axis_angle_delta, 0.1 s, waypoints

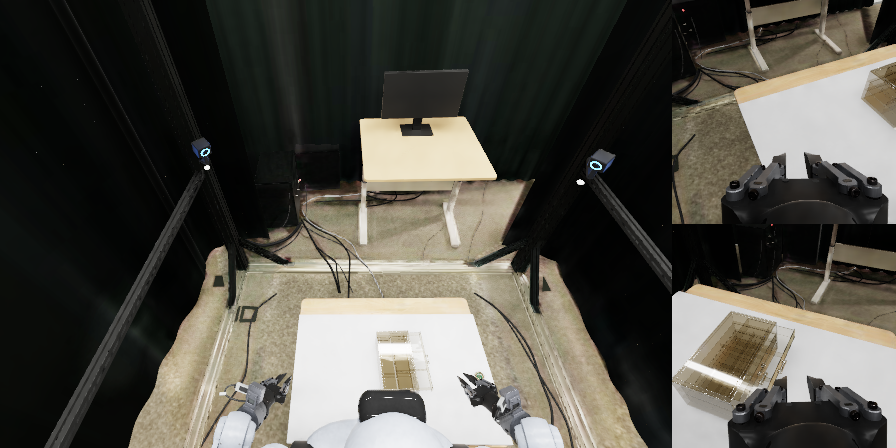R 315 -318 241, 72 27 -64, 38 -93 3, 23. L 318 265 225, 69 -29 -66, -38 -92 0, 21. Camera -63 58 1365, 69 3 -72, 2 -100 -3

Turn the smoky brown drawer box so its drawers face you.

right position: 0.5 0.5 -1.5; rotation: -0.31 0.57 0.76 3.9; gripper: 0.0
left position: 2.1 -4.0 -1.0; rotation: 0.28 0.33 -0.90 3.8; gripper: 0.0
